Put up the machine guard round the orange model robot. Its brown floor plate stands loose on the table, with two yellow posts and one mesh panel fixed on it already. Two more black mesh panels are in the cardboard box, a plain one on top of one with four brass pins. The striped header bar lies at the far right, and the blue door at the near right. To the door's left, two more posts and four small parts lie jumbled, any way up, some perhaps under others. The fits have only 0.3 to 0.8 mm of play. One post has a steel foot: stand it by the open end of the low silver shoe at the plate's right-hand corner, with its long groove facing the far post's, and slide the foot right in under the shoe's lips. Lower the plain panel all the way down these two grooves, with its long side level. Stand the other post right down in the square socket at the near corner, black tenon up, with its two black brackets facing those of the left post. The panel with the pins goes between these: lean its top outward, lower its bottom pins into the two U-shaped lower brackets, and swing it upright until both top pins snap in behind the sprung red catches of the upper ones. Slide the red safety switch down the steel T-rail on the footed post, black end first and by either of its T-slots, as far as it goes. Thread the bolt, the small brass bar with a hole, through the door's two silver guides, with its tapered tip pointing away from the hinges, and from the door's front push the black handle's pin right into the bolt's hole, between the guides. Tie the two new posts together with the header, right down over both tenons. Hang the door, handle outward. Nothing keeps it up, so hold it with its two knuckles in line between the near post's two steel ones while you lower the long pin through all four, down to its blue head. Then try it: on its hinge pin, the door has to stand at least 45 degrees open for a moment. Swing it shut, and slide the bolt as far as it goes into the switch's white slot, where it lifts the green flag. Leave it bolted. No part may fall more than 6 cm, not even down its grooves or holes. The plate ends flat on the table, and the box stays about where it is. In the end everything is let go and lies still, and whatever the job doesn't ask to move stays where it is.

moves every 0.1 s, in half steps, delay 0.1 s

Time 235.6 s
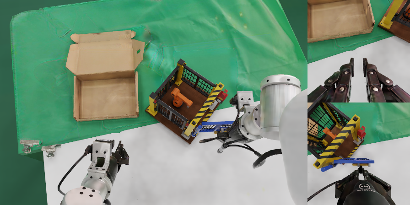C571 R561723290497600503600503499015e624633276 L468717286507582557401501510017e426592210

R494500489500506500490
R493500491500510500490
R494500489498510500490
R497500493e501494506
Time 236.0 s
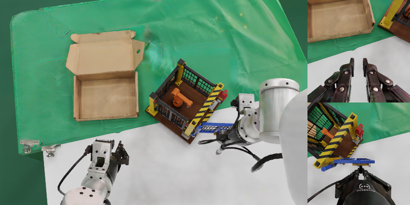C571 R560723288498600503600503493015e624634276 L468717286507582557401501510017e426592210

R499500496e505490507
hold
hold
hold
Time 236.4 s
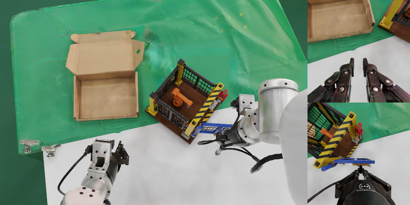C571 R560723287498600503600503492015e624633277 L468717286507582557401501510017e426592210

hold
R500502500500500500514
R500502500500500500507
hold
hold
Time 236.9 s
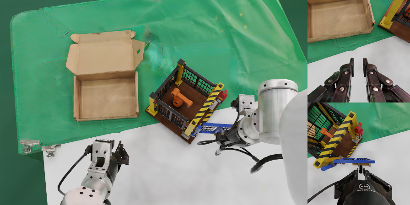C571 R560723287497600503600503492022e624633277 L468717286507582557401501510017e426592210

hold
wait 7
R500498500502500500478
R500498500502500500478
R500500498500500500486
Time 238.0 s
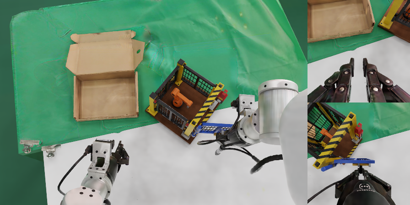C571 R560723287497600503600503492015e624633276 L468717286507582557401501510017e426592210

R500500500500500500486
R500500500500500500486
R501500506500492500490
R504500511500486500490
R507500523500478500490
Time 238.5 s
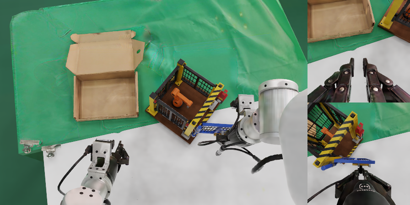C571 R561723288497600503600503496014e624632277 L468717286507582557401501510017e426592210

R508500529500472500490
R505500535502470502490
R503500535502470500490
R501500535502470500490
